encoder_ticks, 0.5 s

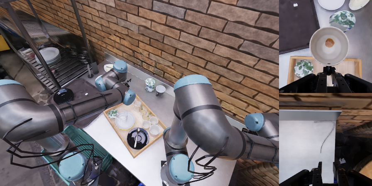R joints 3 -93 120 -117 -90 -231, 156 -678 152, 0 0 -100, -59 -81 0, 30. L joints 50 -88 115 -118 -82 100, 471 83 161, 11 9 -99, 64 -76 0, 13. Camera -129 -56 958, 62 1 -79, 2 -100 1
2084,990,3417,713,1024,-575,30,2615,1052,3352,702,1116,3181,13

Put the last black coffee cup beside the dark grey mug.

2084,990,3417,713,1024,-575,30,2466,1170,3206,691,1102,3476,0
